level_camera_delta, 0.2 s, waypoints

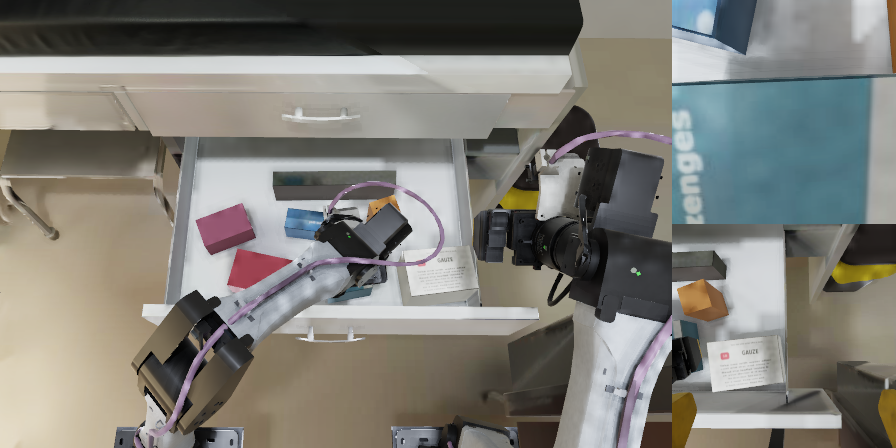R 250 608 228, -1 88 48, 100 1 0, 94. L 24 869 254, -2 97 25, 99 -1 13, 75. Camera 920, 1 93 36, 100 -1 0

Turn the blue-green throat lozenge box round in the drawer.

L497488497499500501459
